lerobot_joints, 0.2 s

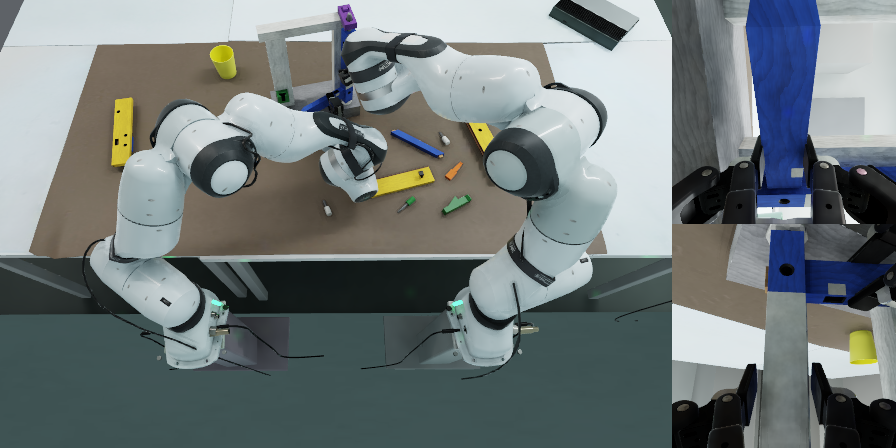R joints 14 15 24 -114 85 184 90, 630 -36 181, 62 48 -62, -62 79 -1, 42. L joints -40 35 -20 -113 115 93 126, 591 15 98, 96 28 0, 0 -2 100, 33. Camera -226 3 1034, 40 0 -92, -1 -100 0
{"right_j1.pos": 14.3, "right_j2.pos": 14.6, "right_j3.pos": 23.9, "right_j4.pos": -113.5, "right_j5.pos": 84.8, "right_j6.pos": 184.4, "right_j7.pos": 90.5, "right_grip.pos": 48, "left_j1.pos": -39.6, "left_j2.pos": 34.9, "left_j3.pos": -19.9, "left_j4.pos": -112.5, "left_j5.pos": 115.2, "left_j6.pos": 92.8, "left_j7.pos": 125.6, "left_grip.pos": 37}

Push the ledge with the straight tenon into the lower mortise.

{"right_j1.pos": 14.3, "right_j2.pos": 12.1, "right_j3.pos": 23.6, "right_j4.pos": -116.0, "right_j5.pos": 83.5, "right_j6.pos": 183.6, "right_j7.pos": 92.5, "right_grip.pos": 48, "left_j1.pos": -39.8, "left_j2.pos": 35.1, "left_j3.pos": -19.9, "left_j4.pos": -112.4, "left_j5.pos": 115.6, "left_j6.pos": 93.0, "left_j7.pos": 125.6, "left_grip.pos": 0}
